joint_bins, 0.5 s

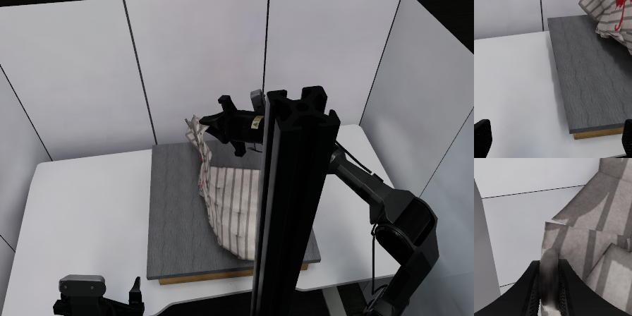R joints 37 95 -96 27 30 65, 379 31 440, 60 73 -32, -26 -20 -94, 12. L joints 1 0 -30 -11 62 12, 111 269 285, 87 -16 -46, -19 -98 -2, 99. Camera -258 74 1049, 65 -11 -75, -17 -99 0

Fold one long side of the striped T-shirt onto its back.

106 115 113 122 175 119 0 128 128 128 128 128 128 255
